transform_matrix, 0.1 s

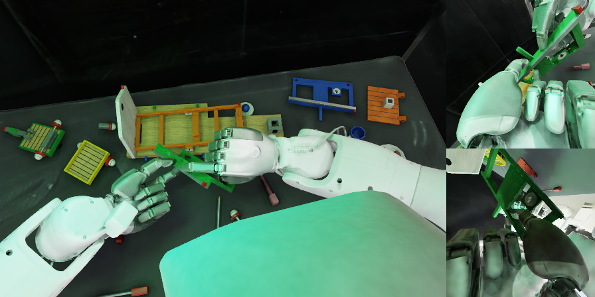R 393 82 200, 20 85 -49, -21 -45 -87, 4, tips -40 -88 193, -40 -99 193, -25 -78 97, -5 -81 92, 14 -86 82. L 419 115 177, 45 -88 17, -15 -26 -95, 23, tips -46 78 195, -45 111 195, -27 76 99, -5 78 94, 13 84 84. Camera 159 60 799, 41 -7 -91, -17 -98 0
right matrix: 0.958 -0.210 0.195 0.393 -0.272 -0.448 0.852 0.082 -0.092 -0.869 -0.486 0.200; gripper: 0.004; thumb: -0.040 -0.088 0.193; index: -0.040 -0.099 0.193; middle: -0.025 -0.078 0.097; ring: -0.005 -0.081 0.092; little: 0.014 -0.086 0.082
left matrix: -0.880 -0.149 0.450 0.419 -0.405 -0.258 -0.877 0.115 0.247 -0.954 0.167 0.177; gripper: 0.023; thumb: -0.046 0.078 0.195; index: -0.045 0.111 0.195; middle: -0.027 0.076 0.099; ring: -0.005 0.078 0.094; little: 0.013 0.084 0.084

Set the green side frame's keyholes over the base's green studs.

right matrix: 0.958 -0.211 0.196 0.393 -0.273 -0.448 0.852 0.082 -0.092 -0.869 -0.486 0.200; gripper: 0.000; thumb: -0.040 -0.087 0.193; index: -0.040 -0.099 0.192
left matrix: -0.880 -0.148 0.451 0.421 -0.406 -0.257 -0.877 0.112 0.246 -0.955 0.166 0.177
